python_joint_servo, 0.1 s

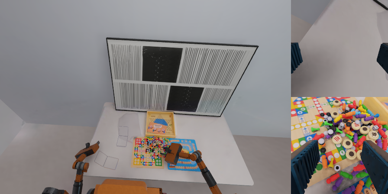R joints 122 -49 -119 -100 75 64 -40, 446 -229 84, 39 64 -66, 90 -43 12, 47. L joints -79 -96 100 -137 11 75 -30, 464 386 91, 78 -2 -62, 28 -89 37, 88. Camera -40 -63 1239, 70 1 -71, 5 -100 3
right.servo_j([2.128, -0.851, -2.078, -1.742, 1.311, 1.125, -0.698])
right.gripper.move(0.047)
left.servo_j([-1.374, -1.668, 1.738, -2.392, 0.183, 1.307, -0.525])
left.gripper.move(0.088)

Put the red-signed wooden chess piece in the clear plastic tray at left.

right.servo_j([2.323, -0.972, -2.178, -1.524, 1.442, 1.310, -0.873])
right.gripper.move(0.042)
left.servo_j([-1.380, -1.664, 1.737, -2.394, 0.181, 1.313, -0.525])
